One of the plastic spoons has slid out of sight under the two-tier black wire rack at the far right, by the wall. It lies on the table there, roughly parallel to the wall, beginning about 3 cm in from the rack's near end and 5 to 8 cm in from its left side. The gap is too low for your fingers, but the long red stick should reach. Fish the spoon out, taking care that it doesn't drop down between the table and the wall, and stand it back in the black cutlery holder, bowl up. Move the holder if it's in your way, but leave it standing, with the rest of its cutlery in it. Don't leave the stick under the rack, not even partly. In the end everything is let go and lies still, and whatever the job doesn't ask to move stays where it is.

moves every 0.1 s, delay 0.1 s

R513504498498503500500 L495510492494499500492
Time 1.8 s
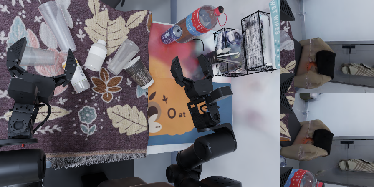C567 R606648305483526595598501518108e622678180 L492650299514526596599499486108e482682174

R525509495497506500500 L490520485488498501492
R543513492496510500500e507498490 L483528476482497501479
R557520488493512500500e510498489 L478538468481497501483
R541514492495508499500 L482520481485496502488e435481507
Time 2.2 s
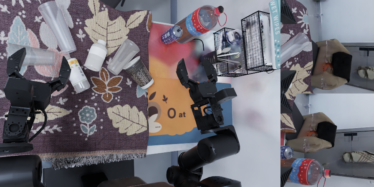C567 R622654301494533594600502506108e622678178 L487663290512546588599497488090e477680176

R544514492495510499500 L478528477478494502480e413467510
R558521489493513500500 L471537466469493502483e392448503
R571524487492515500500e512497496 L458551449460490501472e380428493
R571524487492515500500e518496498 L446568433450487501480e380413490
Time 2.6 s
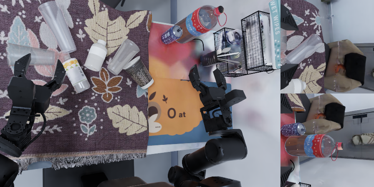C567 R639660298507540591600502492108e624678177 L487670288511555583599499488072e462675174

R571525489492514500500 L439579424443485501472e390405492
R566526491493512500500 L434586420440484503480e404401499
R560525495495508500500e525492491 L439587429445486504479e428414507
R555526496495506501500e530489487 L450581444456489505487e454436514
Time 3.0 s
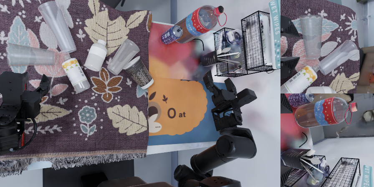C567 R666670294522549585597501475108e631676176 L477690271506586551600496496042e436656173

R544523496495504500500 L475553474478496504488
R531515498497503500500 L497532489490500500493
R515508498 L498514498496500500500
R505503499 L500504499
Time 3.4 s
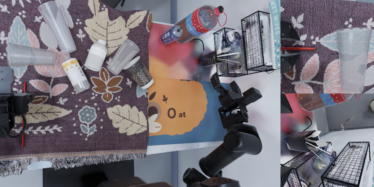C567 R681677292526553581595500470108e639673172 L467710261499598521600500504029e426642178

hold
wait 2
L501503501
L502506501
L502506501
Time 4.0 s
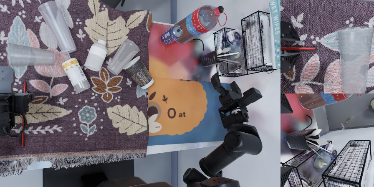C567 R682678292526553581595500469108e639673172 L467712261499598520600500503029e427643178

L502506501
L502507501500501500500
L502507500e499498501
L501504500e498497500
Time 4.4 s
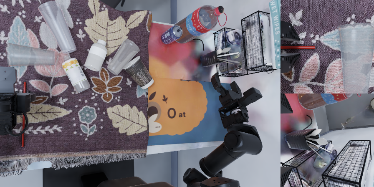C567 R682678292526553581595500469108e639673172 L468714261499598520600500503029e427644179

L499503500
L501503500
L501503500
L500503500
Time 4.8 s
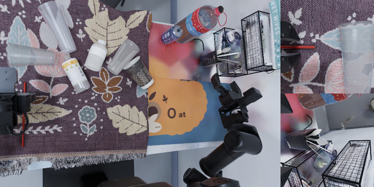C567 R682678292526553581595500469108e639673172 L468715261499598520600500502029e427643179

L500503500
L500503500
L500503500
L500503500
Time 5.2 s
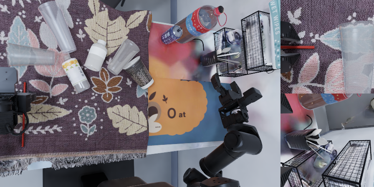C567 R682678292526553581595500469108e639673172 L468716261499598520600500502029e427644179

L501503500
L500504499
L500500500
hold
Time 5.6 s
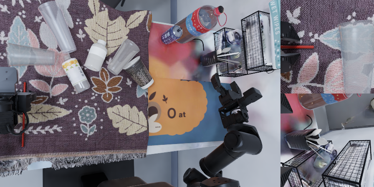C567 R682678292526553581595500469108e639673172 L468716261499598521600500502029e428644179

hold
hold
hold
R499503506497505502500 L500500501501500500485
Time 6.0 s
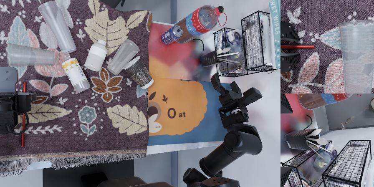C567 R682678292526553581595500469108e639673174 L468716261499598520600500502029e428644179

R497505513493510503500 L500500501501500500485
R488503527491514506500 L500500500500500500475
R487503533490518508500e488492580 L500501499500500500482
R489506534492523507500e475491572 L499501499500500500491
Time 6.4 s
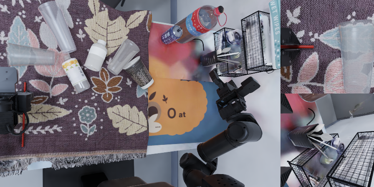C567 R681682298537564567587500451108e633674194 L468716262500598521600500502006e428644179

R491509533492528505500e463491566 L499500500500500500494
R487511533497529503500e462494546 L500501500500500500494
R485510531503525501500 L500501500500500500494
R494513520503522498500
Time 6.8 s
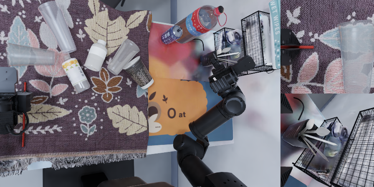C567 R682686308560568543559499419108e624671212 L468716262500598521600500502006e428644179

R496513518503520497500
R501514516502515498491e499494512 L500500500
R504515515502509499491e508494509
R515515511501504499486
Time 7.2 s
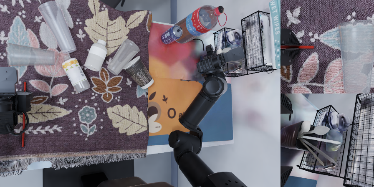C567 R684692313571564530538500408103e620670217 L468716262500598521600500502006e428644179

R515516510500501500489
R517513507500501500489
R514511507500500500493e518495501
R508505504500500500460e515497500
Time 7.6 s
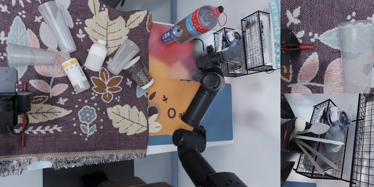C567 R689698317571564529538501407089e624668218 L468716262500598521600500502006e428644179

R504501500499500500462
R499501500500500501471
R499501500500500500481
R499501501500500500481
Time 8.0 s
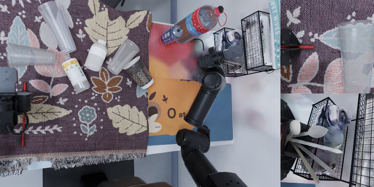C567 R690698317571564529538500407072e627668218 L468716262500598521600500502006e428644179

R499501501500500500481
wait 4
R494493499500499500490 L503487497
R488485498500498500490 L505475494
R482483497501491500490 L515465495501499500494
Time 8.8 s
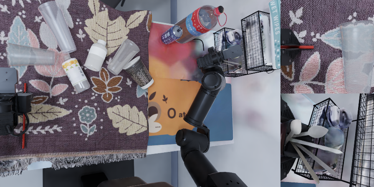C567 R689697316571564529538499408072e627668217 L469713260500598520600500503006e427643179

R478487497501484500490 L524462494
R476492493501479499490e523509466 L545470493501496500494e492480516
R474493493501475499490e531507462 L561478495501493500494e502502526
R471495491500474497490 L572486492500493499494
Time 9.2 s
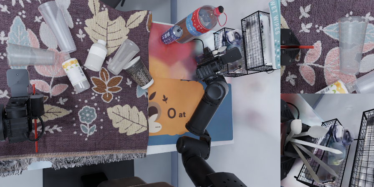C567 R675693316557565550565501424072e632671206 L484700257496598520599502512006e425637185

R468496490500474498490 L578488497500492498494
R464497490500473499490 L577493501500491500494e515468593
R464497489500474498490 L580497505500487501494e535457617
R460499489501474498490 L589503508500484503494e565447639
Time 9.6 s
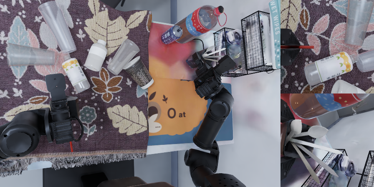C567 R659693313533565569590501456071e643670193 L510697257500598519597496522006e433637206

R457500489501474498490 L593508511501481506494e595446644
R458502488500475498490 L582516513502481509494e610451628
R461502489500477498490 L567522518503482512494e615460600
R473504492500485498490 L549529520504485511494e599476563
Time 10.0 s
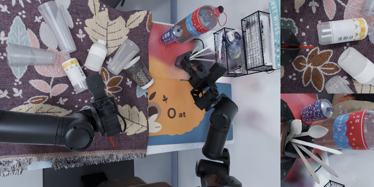C567 R643694310509564576599501487071e652667184 L538700258499599515592495539006e452633234

R482507495500491499490 L537530518504491506494e570496529
R487510497500496499490 L523526512501495502494
R492511497 L516520507500496501494
R495506499 L509511503
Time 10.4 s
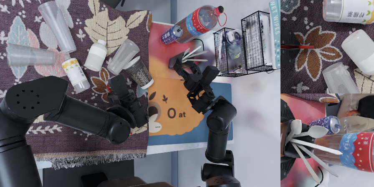C567 R636697308501564577600500498071e655664181 L553711264490598518587500550006e479629248

L504503500e506496502
Le501494502
L501498501
hold
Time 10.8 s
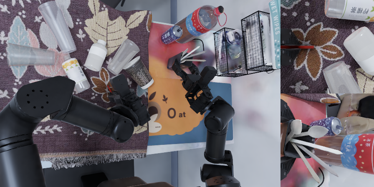C567 R635698308502564577600500498071e655664181 L554713264489598518586501551006e483630249

hold
hold
hold
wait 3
R499499498500499500514 L500502500
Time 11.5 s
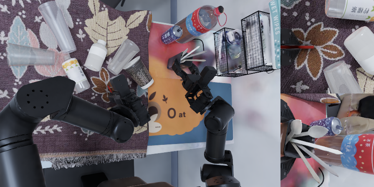C567 R635698308502564577600500498071e655664181 L554713264489598518586500551006e483630249

R499498497500499500508 L500505500
R501496495500500500519 L499507500
R503491496501501500514 L499508499e506490504
R503482486501501500510 L500506499500501500514e507485505
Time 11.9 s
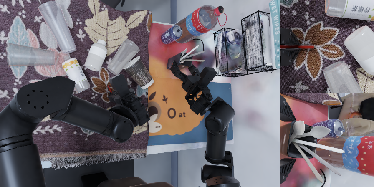C567 R634698307500565576600500499085e655664179 L554714264490598517586500551006e483630249

R502475476 L499501501501501501508
R500472468500499500500 L498500500500500501519
R498473463498498500500 L500499500500500500515
R491482457493492500489 L499488500500500500511
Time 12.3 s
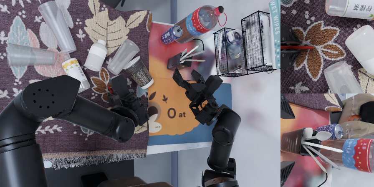C567 R632689293498567574600501502091e657662174 L554715264490598518586500551023e485625250

R483491453489487500489 L499477500e500479505
R480498451486485499480 L498466501e496471505
R476502450485483499485e541458501 L496458502501502500500
R474507452486485498480e542453501 L479462502501504500500
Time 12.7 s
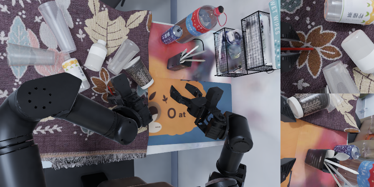C567 R621688272481580556597506524073e664655172 L553703264489598517586501551027e480617250

R472513451486486497486 L465469502502506500500
R465517453488488497484 L449476501502508501500
R464517458491491495489 L441480500502510501500
R459520459493492495486 L437482500501509501500
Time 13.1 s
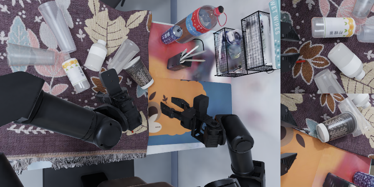C567 R607695253477590538592507538054e674644176 L534692265491597521592500540027e459606243

R458521462495493495490 L437483500502509501500e433475448
R456522463496493495486 L436484502503509501500e437481437
R455522464496494495490 L435486502502509501500
R454519466496494496487e471535523 L435488503503509501500
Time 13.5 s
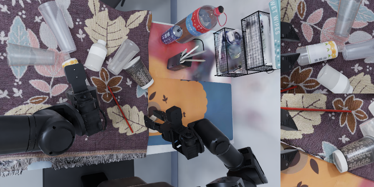C567 R593704240483594530590502544041e672646184 L511686266493597524596500528027e435600223

R455519468496495497491e468534520 L434488504504508501500
R467514477497496497491 L442490503503507501500
R476509483498497498495 L449491505503506501500
R488504494 L463494504502504501500
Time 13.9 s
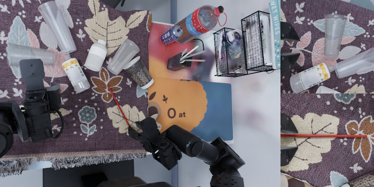C567 R576711227486596523587501550029e662658191 L484681267496596529599500513027e420606194

R498500501 L473495504502502500500
R501499504 L487497503
R501499504e504494506 L495499502
R501499503e504495506
